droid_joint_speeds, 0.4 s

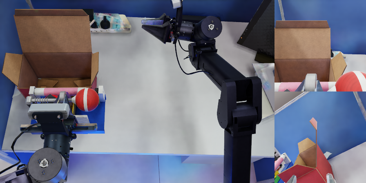R joints 9 140 104 63 -77 57, 522 -61 245, 6 99 12, 86 1 -51, 36. L joints -62 54 30 23 -62 -1, 262 151 275, 100 2 -2, 2 -100 2, 12. Camera 6 4 868, 43 -5 -90, -1 -100 5

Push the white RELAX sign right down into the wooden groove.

[0.00, 0.00, 0.00, 0.00, 0.00, 0.00, 0.59, -0.13, 0.45, -0.12, 0.55, -0.12, -0.01, 1.00]
